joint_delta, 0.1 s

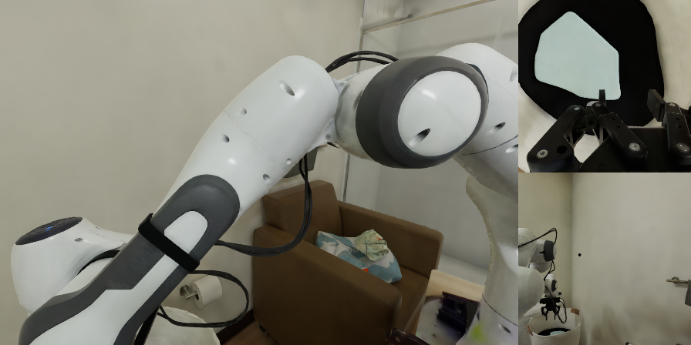R joints 45 53 0 -82 0 135 -1, 507 496 -29, -2 -2 -100, -72 69 0, 55. Camera 131 530 458, 64 -73 -24, -75 -66 1

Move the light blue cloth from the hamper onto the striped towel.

R500559499535500537500490
